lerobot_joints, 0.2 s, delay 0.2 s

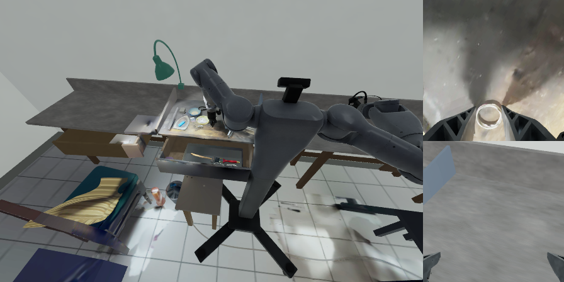R joints 13 35 -12 -119 67 33 32, 350 -408 261, 76 30 -57, 35 -93 -2, 82. L joints 155 51 -100 -83 -75 20 -31, 402 361 13, 0 0 -100, -87 -50 0, 20. Camera -533 233 810, 69 9 -72, 13 -99 0
{"right_j1.pos": 12.7, "right_j2.pos": 34.7, "right_j3.pos": -11.9, "right_j4.pos": -118.6, "right_j5.pos": 66.7, "right_j6.pos": 33.1, "right_j7.pos": 32.2, "right_grip.pos": 99, "left_j1.pos": 155.4, "left_j2.pos": 51.0, "left_j3.pos": -100.3, "left_j4.pos": -83.2, "left_j5.pos": -75.2, "left_j6.pos": 20.3, "left_j7.pos": -31.1, "left_grip.pos": 24}

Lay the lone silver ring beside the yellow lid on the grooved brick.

{"right_j1.pos": 12.7, "right_j2.pos": 34.7, "right_j3.pos": -11.9, "right_j4.pos": -118.6, "right_j5.pos": 66.7, "right_j6.pos": 33.1, "right_j7.pos": 32.2, "right_grip.pos": 99, "left_j1.pos": 145.0, "left_j2.pos": 50.4, "left_j3.pos": -97.2, "left_j4.pos": -87.9, "left_j5.pos": -73.9, "left_j6.pos": 22.9, "left_j7.pos": -35.7, "left_grip.pos": 0}
